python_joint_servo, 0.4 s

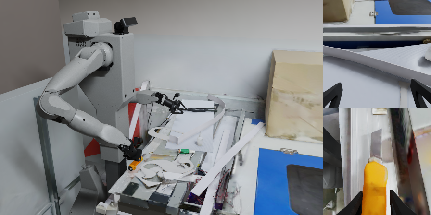R joints 9 -71 39 107 -14 -2 39, 304 -272 2, 6 64 -77, 100 -9 0, 34. L joints -31 4 2 -125 5 26 -1, 445 235 151, 93 -1 -36, -1 -100 2, 89. Camera 953 -1662 890, -32 88 -34, 94 34 0
right.servo_j([0.157, -1.239, 0.672, 1.868, -0.249, -0.029, 0.672])
right.gripper.move(0.034)
left.servo_j([-0.542, 0.064, 0.033, -2.187, 0.090, 0.447, -0.009])
left.gripper.move(0.089)

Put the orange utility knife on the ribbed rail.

right.servo_j([0.156, -1.211, 0.684, 1.832, -0.227, -0.013, 0.672])
right.gripper.move(0.000)
